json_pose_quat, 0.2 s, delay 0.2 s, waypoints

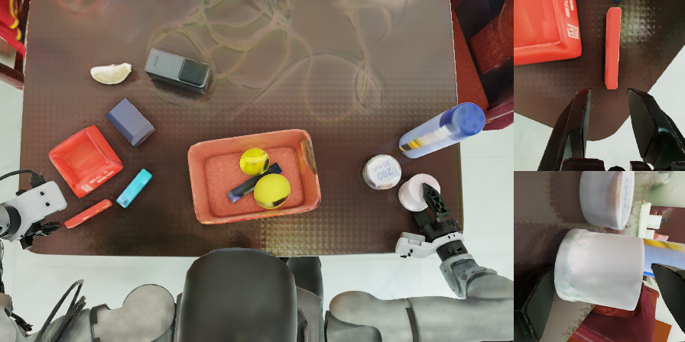R 199 -336 45, 85 27 -45, 44 12 89, 79. L 138 371 89, 7 -23 -97, -85 -52 6, 30. Camera 144 4 849, 12 -1 -99, 3 -100 1
{"right": {"position": [0.199, -0.336, 0.045], "rotation": [0.304, 0.510, 0.683, 0.425], "gripper": 0.079}, "left": {"position": [0.138, 0.371, 0.089], "rotation": [0.085, 0.867, -0.483, 0.088], "gripper": 0.030}}

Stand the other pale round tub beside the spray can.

{"right": {"position": [0.179, -0.326, 0.055], "rotation": [0.302, 0.513, 0.685, 0.419], "gripper": 0.082}, "left": {"position": [0.137, 0.371, 0.089], "rotation": [0.082, 0.869, -0.481, 0.087]}}
